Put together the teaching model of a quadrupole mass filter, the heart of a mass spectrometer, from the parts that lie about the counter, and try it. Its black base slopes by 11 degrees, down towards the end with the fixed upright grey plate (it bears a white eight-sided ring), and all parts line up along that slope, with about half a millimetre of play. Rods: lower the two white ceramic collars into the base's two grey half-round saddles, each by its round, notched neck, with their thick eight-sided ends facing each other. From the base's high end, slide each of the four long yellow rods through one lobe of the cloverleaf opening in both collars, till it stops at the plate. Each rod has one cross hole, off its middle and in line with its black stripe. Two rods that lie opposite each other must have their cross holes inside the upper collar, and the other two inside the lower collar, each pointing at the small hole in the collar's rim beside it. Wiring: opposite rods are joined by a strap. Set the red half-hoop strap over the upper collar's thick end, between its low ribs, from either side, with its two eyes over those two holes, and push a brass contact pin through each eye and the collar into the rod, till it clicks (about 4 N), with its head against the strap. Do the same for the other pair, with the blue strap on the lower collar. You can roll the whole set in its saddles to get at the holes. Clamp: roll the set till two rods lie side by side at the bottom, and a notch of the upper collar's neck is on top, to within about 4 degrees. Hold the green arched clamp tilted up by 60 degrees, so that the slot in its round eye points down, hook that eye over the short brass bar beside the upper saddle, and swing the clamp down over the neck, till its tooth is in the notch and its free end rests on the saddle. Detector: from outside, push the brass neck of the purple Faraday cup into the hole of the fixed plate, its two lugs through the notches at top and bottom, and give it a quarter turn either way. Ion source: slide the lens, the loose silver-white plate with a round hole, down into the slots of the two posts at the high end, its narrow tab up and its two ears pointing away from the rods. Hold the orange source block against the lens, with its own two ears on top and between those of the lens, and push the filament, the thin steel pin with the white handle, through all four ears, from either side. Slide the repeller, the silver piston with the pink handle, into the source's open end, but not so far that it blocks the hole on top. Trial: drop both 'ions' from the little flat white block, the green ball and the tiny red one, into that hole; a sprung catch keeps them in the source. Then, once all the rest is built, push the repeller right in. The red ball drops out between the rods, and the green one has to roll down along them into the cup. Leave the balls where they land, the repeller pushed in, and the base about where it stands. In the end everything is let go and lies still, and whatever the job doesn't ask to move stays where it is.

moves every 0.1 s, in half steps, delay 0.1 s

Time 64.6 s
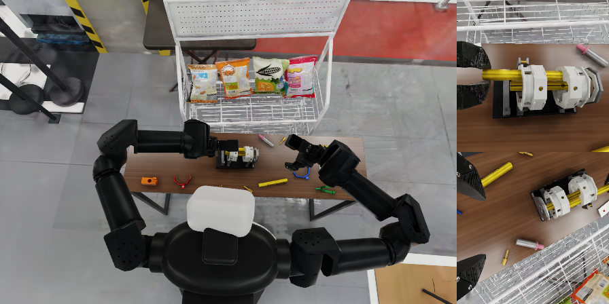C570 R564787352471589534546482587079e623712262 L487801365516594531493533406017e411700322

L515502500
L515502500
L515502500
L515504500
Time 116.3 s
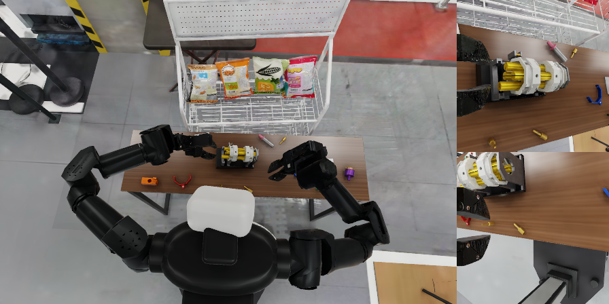C570 R541787328448585488504488401022e610744263 L484798360556582514497519402029e383717302

L504518501494498500500
L504518501494498501500
L506518500494500501500
L506516500494500500500
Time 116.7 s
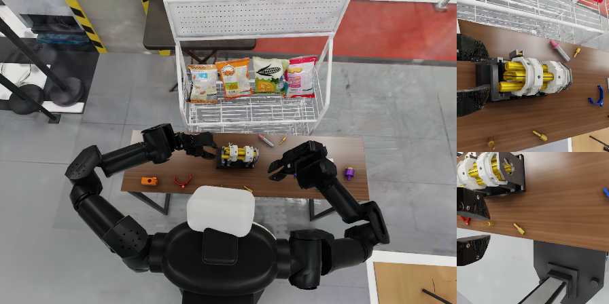C570 R541787328448585488504488401022e610744263 L485801360556582511498515401030e385718304

L502512500
L500508500
L500504500
L500504500
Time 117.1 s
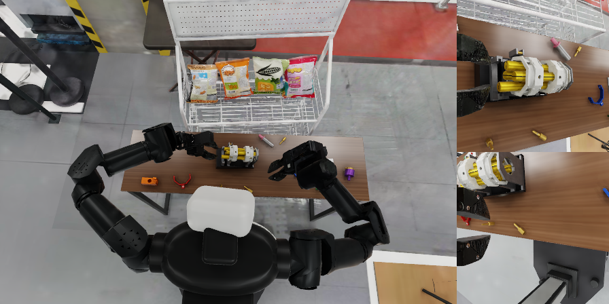C570 R541787328448585488504488401022e610744263 L486802360556582510498513401030e386719304

L500504498
L500504498
L500504498
L500504500
L500504500
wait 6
L504502499
L510504498
L512504497
L512502499
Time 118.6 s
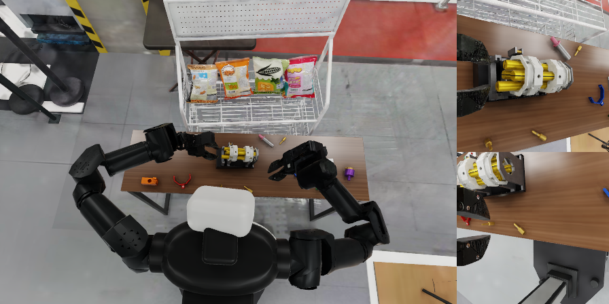C570 R541787328448585488504488401022e610744263 L487803360556582510498513401030e387719305

L511502501
L511502501
L511500501
L513500501
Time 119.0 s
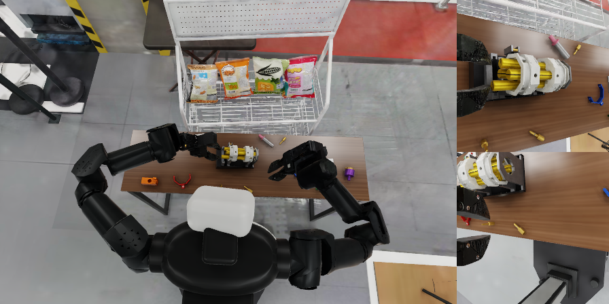C570 R541787328448585488504488401022e610744263 L489803359556582509498513401030e388720306

L513500503
L513500501
L513500501
L513500503
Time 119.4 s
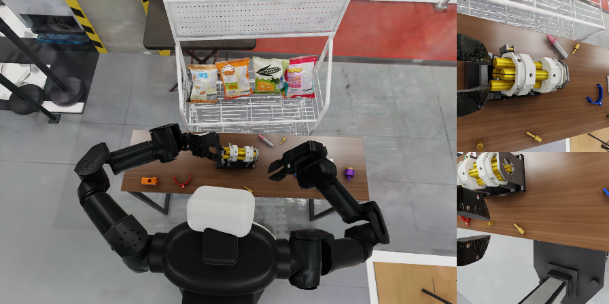C570 R541787328448585488504488401022e610744263 L491804359556582509498513401030e390720307

L511500503
L509500502
L506500500
L506500500
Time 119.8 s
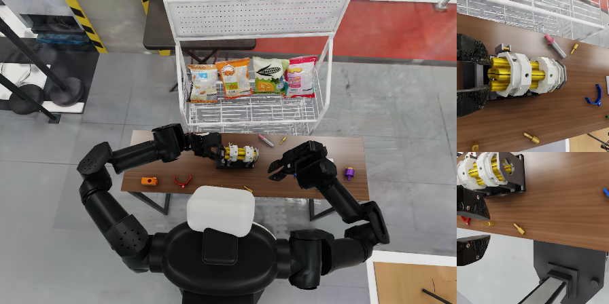C570 R541787328448585488504488401022e610744263 L493804359556582509498513401030e391721308

L507500502
L507500502
L505498503
L506498500
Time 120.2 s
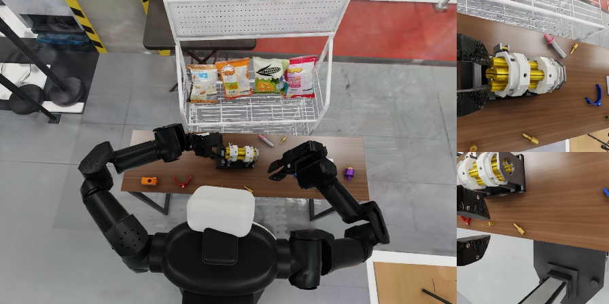C570 R541787328448585488504488401022e610744263 L494805360556583510498513401030e392721308

L506498500
L500500500
hold
hold
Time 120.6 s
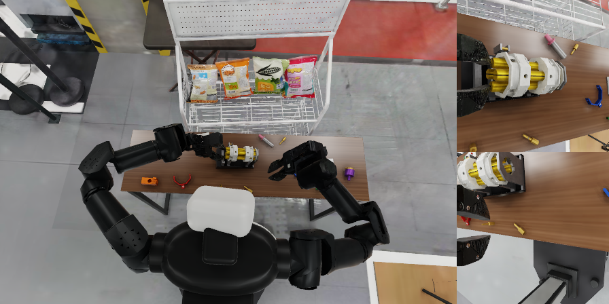C570 R541787328448585488504488401022e610744263 L494805360555583510498513401030e392721308

hold
L489494499
L481488499
L480490501
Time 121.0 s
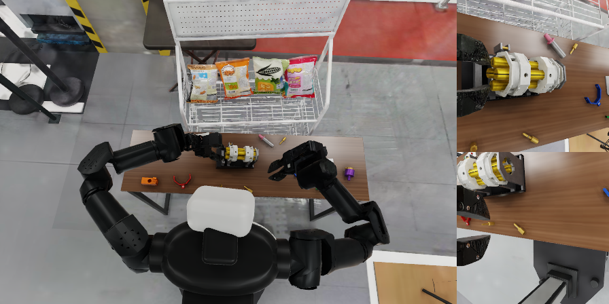C570 R541787328448585488504488401022e610744263 L493804359556582509498513401030e391721308

L475480500
L468470498
L478478503
L493490504
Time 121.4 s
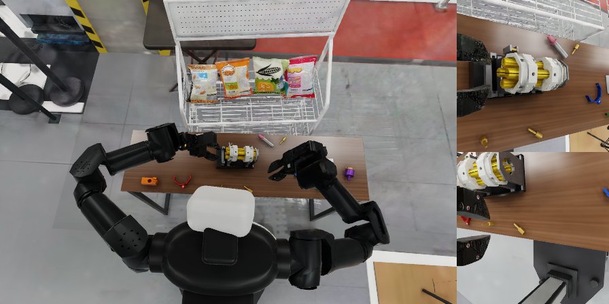C570 R541787328448585488504488401022e610744263 L488801359556582509498513401030e387719305

hold
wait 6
L483502484498486500500
L467506467498472500500
L461510452496466499500
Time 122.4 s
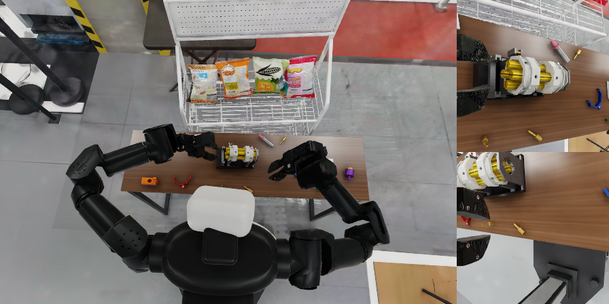C570 R541787328448585488504488401022e610744263 L485800358555583514506513401030e384718303

L463508452496464499500
L464506455496464499500
L468506456495466497500
L467506461495464497500
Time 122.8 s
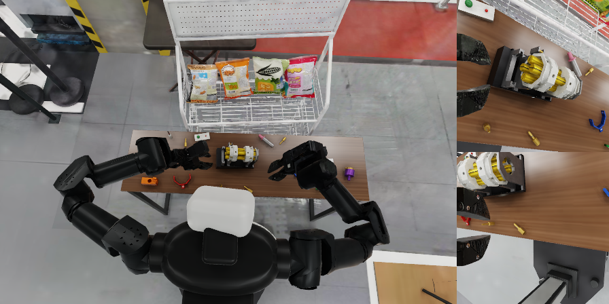C570 R541787328448585488504488401022e610744263 L478801350550583526532510406030e377719294

L469508460496464499500
L472506462496464499500
L472506462495464497500
L470508462495464497500e481510459
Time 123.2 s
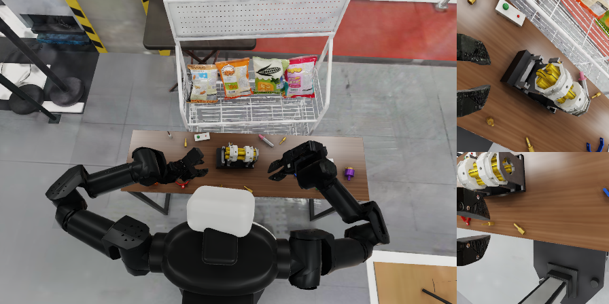C570 R541787328448585488504488401022e610744263 L471802343543583537556508418030e373720287

L469510460494464500500e484512461
L473510459493464498500
L476510461495464497500
L471512460494462500500
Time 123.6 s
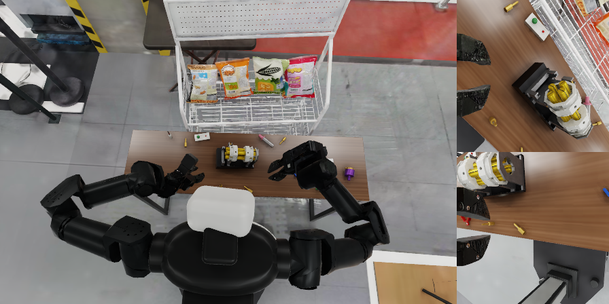C570 R541787328448585488504488401022e610744263 L465802337533583546576505436030e369721280

L472514455493464498500
L473512457493464498500
L470516456494464500500
L472516455493464498500
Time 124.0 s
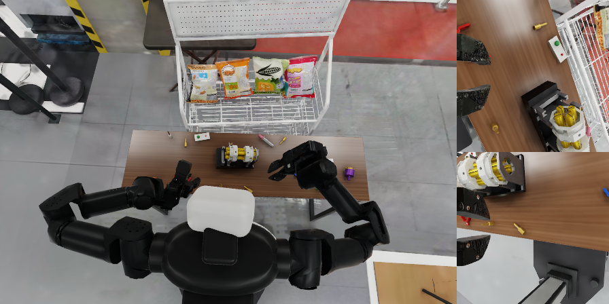C570 R541787328448585488504488401022e610744263 L459803331520584551591503459030e368722274

L472518454493464498500
L468518455494464500500
L469522452493466498500
L470526456493468498500
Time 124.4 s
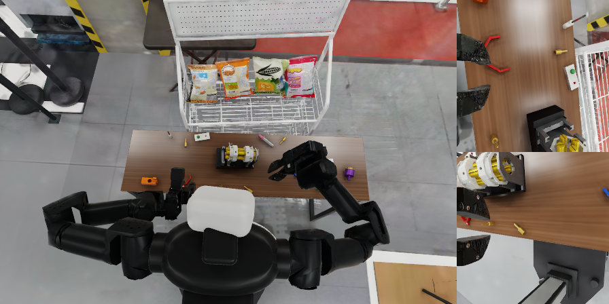C570 R541787328448585488504488401022e610744263 L452805325507585553599501486030e367725270

L472530462493472498500
L480524470494478500500
L486528485496484501500
L495526497498490499500
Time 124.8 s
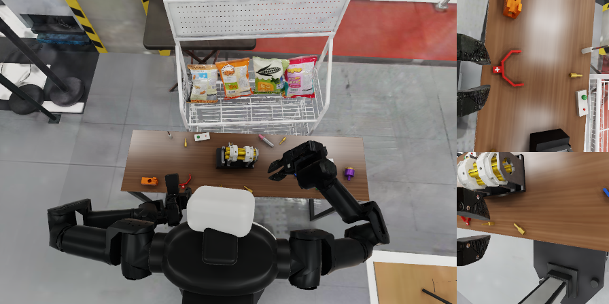C570 R541787328448585488504488401022e610744263 L447810319498586551600500505030e368728267

L494526500498492499500
L494520501498494500500
L496518501498494500500
L496516501500494500500
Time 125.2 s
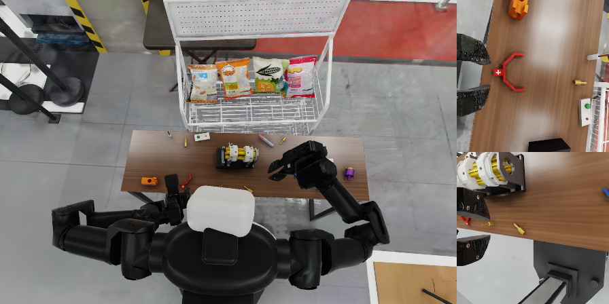C570 R541787328448585488504488401022e610744263 L445813319495587550599500510030e369731267

L496518499500494500500
L496518499498494500500
L498512499
L500506500
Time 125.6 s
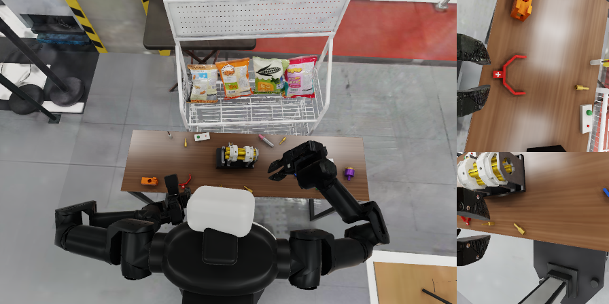C570 R541787328448585488504488401022e610744263 L445816320493587549599500514030e370733268

L500504500
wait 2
L500520506
L499532511500500498500
L496532509
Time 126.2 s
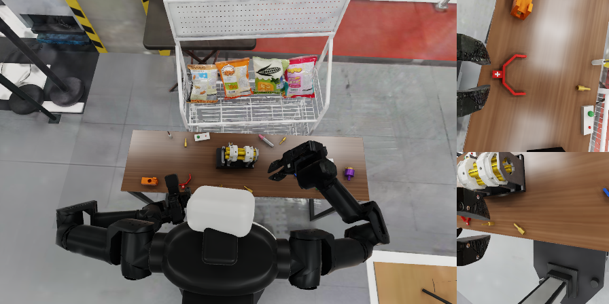C570 R541787328448585488504488401022e610744263 L445818321493587549599499514030e370734268

L496524509
L500520508
L500518508
L500514508
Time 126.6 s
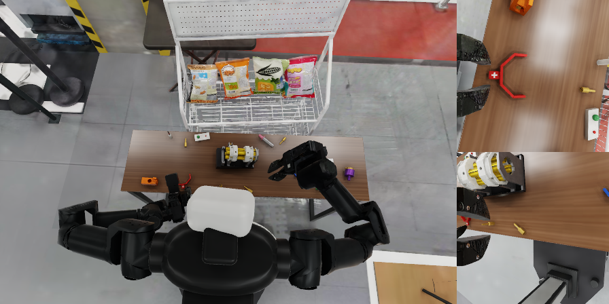C570 R541787328448585488504488401022e610744263 L444824323494587549599499514030e371735268

L500510506
L500510506
L500510506
L500512506
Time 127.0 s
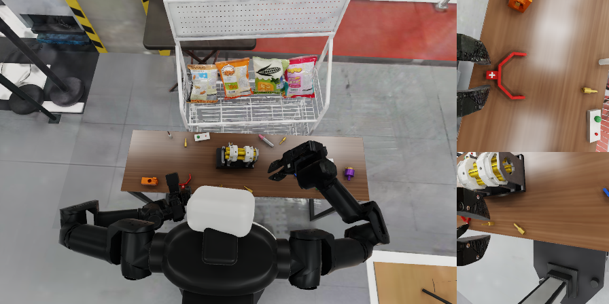C570 R541787328448585488504488401022e610744263 L444825324494587549599499514030e372736269

L501508506
L501504504500500498470
L500500502500500498470
L498500500500500500479
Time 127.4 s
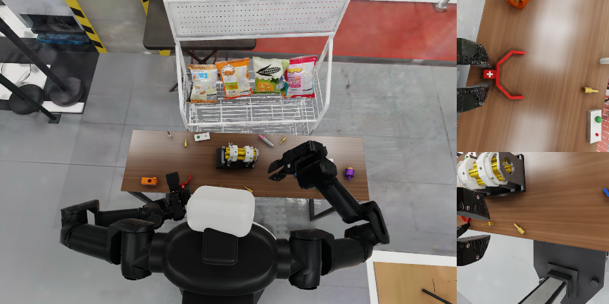C570 R541787328448585488504488401022e610744263 L444826325494587549599498514018e372736269

L499502496500500500488
L499502496500500500488
L497502497500500500488
hold
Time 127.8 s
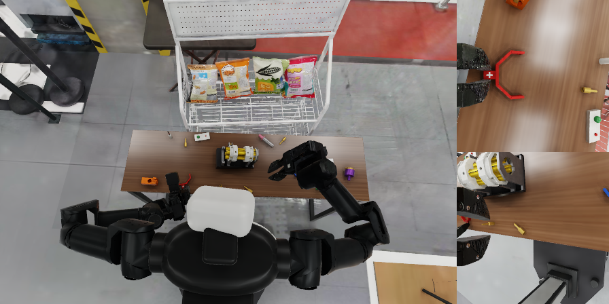C570 R541787328448585488504488401022e610744263 L444826325494587549599498515013e372736269

hold
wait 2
L501474498496498499490
L504448499495494495490
L523422519494488485490
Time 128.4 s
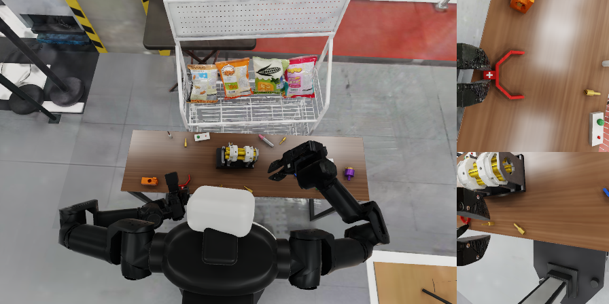C570 R541787328448585488504488401022e610744263 L444824323494588547599498516013e371735269

L535418524488482478490
L543420532487478474490
L546428534487478474490
L550438535487480474490
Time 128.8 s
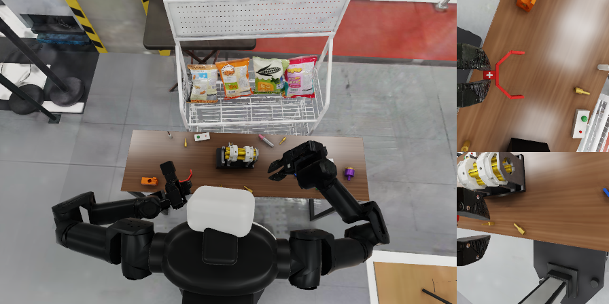C570 R541787328448585488504488401022e610744263 L450811326502593536594486531013e370731272

L554444534487480474490
L552448532487478474490
L551450530487478474490
L549454531488480476490
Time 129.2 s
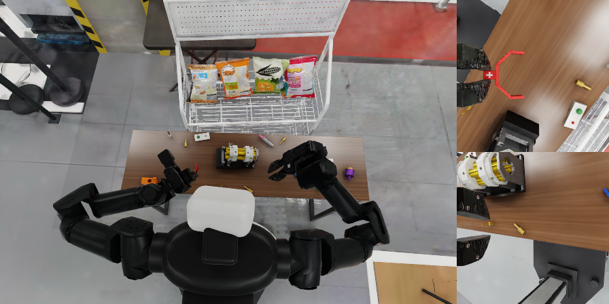C570 R541787328448585488504488401022e610744263 L460801330514596526584475547013e373732278

L549458531488480476490
L549460531487478474490
L549462531485478475490
L549464531485478475490e520506530
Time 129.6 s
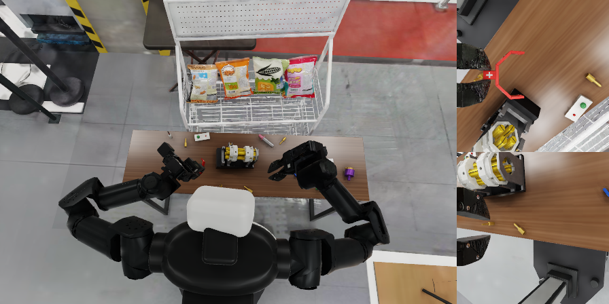C570 R541787328448585488504488401022e610744263 L469794334527595518571468563013e377735283

L551464530485478475490e522506530
L549464531488480476490
L552464532487478474490
L553468530485478473490
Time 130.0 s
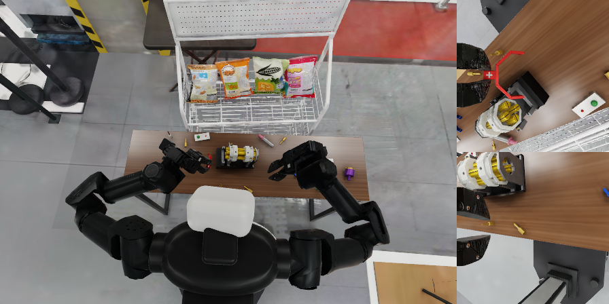C570 R541787328448585488504488401022e610744263 L479788339541591512554466577013e382738288

L554470527483478473490
L555470529483478475490
L557470531485478475490e563562505
L562472532485478473490e574568500
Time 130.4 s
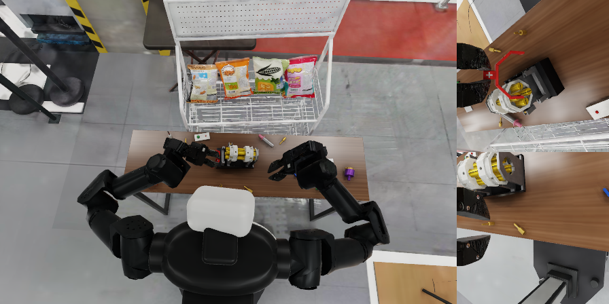C570 R541787328448585488504488401022e610744263 L489783345554584509535468588013e390745290

L567478528482478471490
L562482532483480475490
L555486529487484481490
L546490526490486484490e565538496
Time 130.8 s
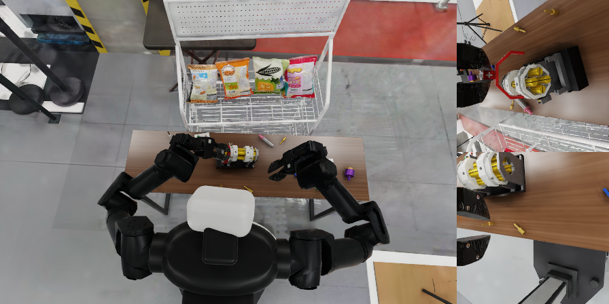C570 R541787328448585488504488401022e610744263 L501779350566574509516474595013e402755291

L529494515495492489490e549532490
L521506509494494491490
L514514513494494493490
L516514513496494493490
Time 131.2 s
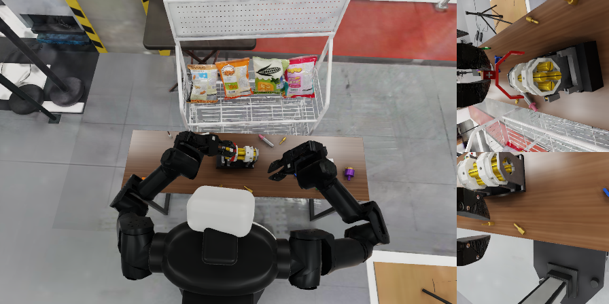C570 R541787328448585488504488401022e610744263 L507780354571570510508478597013e411761289

L513510509496494493490e525520483
L510508508497496495490e525518485
L510508506497496495490
L508508506497496495490
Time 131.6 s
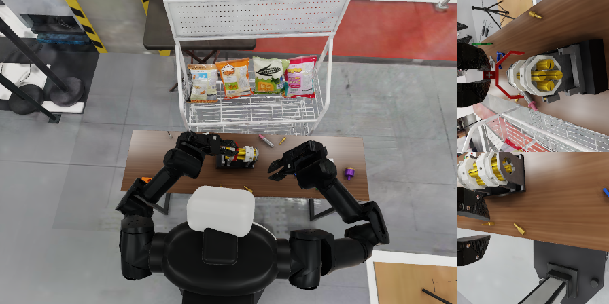C570 R541787328448585488504488401022e610744263 L508782355573568510505480598013e414763287

L508506508497496495490
L508504508
L505500505
L503498503
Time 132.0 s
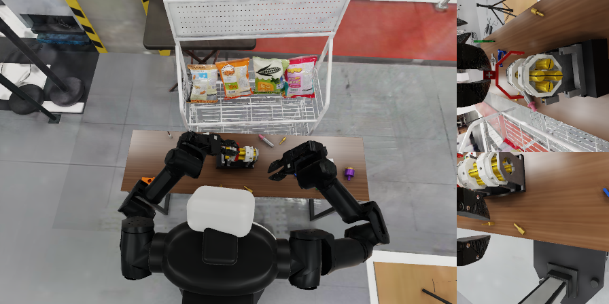C570 R541787328448585488504488401022e610744263 L510784356574566510503482598013e416764286

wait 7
L498504500500500498490
L496510501
L494516501499500496490
L496516501
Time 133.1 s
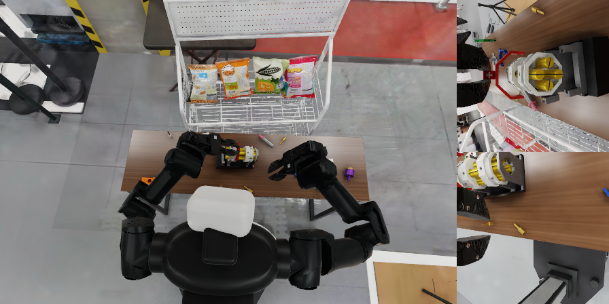C570 R541787328448585488504488401022e610744263 L510784357576564510503481598013e416765285

L494518501
L496514499
L494512500
L494512501
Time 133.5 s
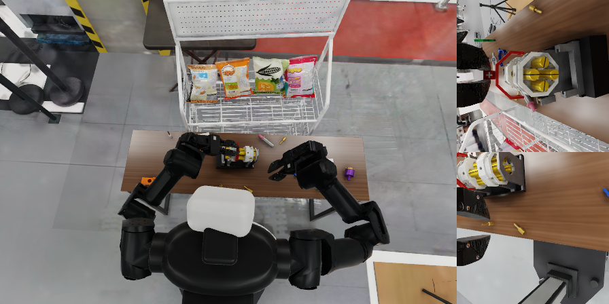C570 R541787328448585488504488401022e610744263 L510787357576564510502481598013e416766284

L494514501e509506494
L494514501e508506492
L495518503
L497510503
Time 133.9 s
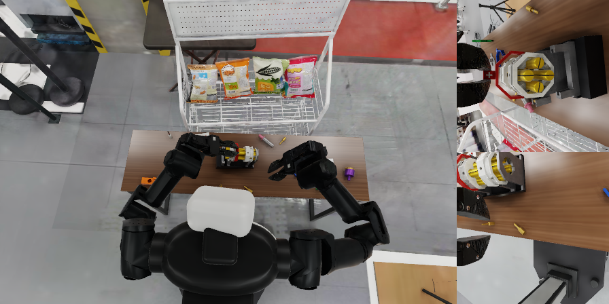C570 R541787328448585488504488401022e610744263 L509789357576564510503482598013e417766283

L497510503
L497512503
L497512503
L496510501
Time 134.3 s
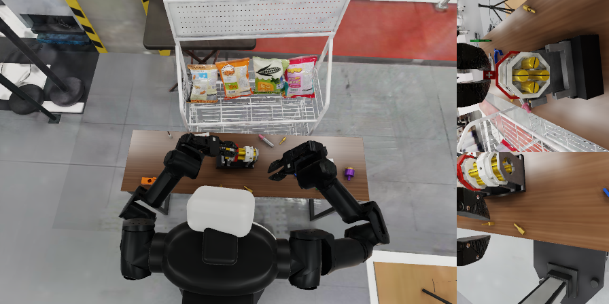C570 R541787328448585488504488401022e610744263 L509791357576564510503482598013e416767282

L496508501
L495508503
L495508503
L494510501
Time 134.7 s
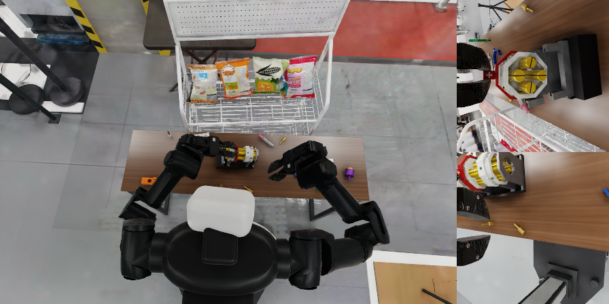C570 R541787328448585488504488401022e610744263 L509792358576564510503482598013e416767281

L494510501
L494508501
L495506503
L495506503
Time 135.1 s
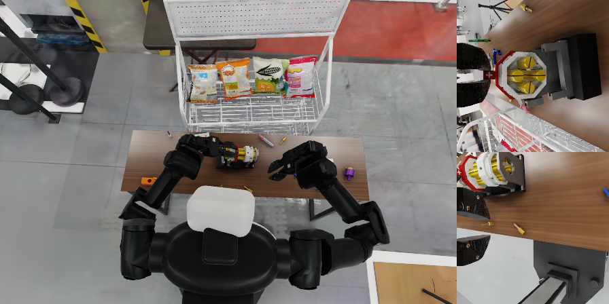C570 R541787328448585488504488401022e610744263 L509792358577563510503481598013e416767281

L500500500500500500490
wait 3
L498500500
L496498501499498502490
L494498501
L496498501499498504490
hold
hold
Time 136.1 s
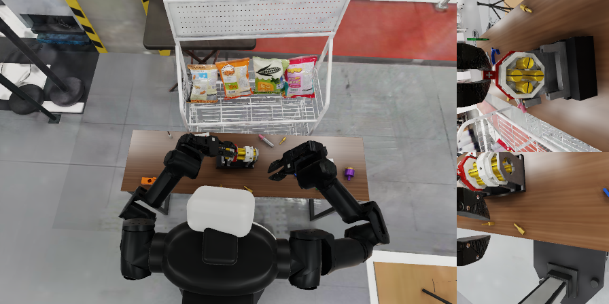C570 R541787328448585488504488401022e610744263 L508792358575565510501483599013e416767282

L500500498
hold
L500502500
L500504500
L498504500
L498504500
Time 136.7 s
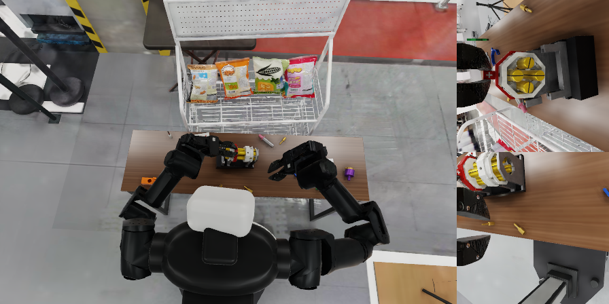C570 R541787328448585488504488401022e610744263 L508792358575565510502482598013e416767282

L498506500
L496508501
L496508501
L496508501
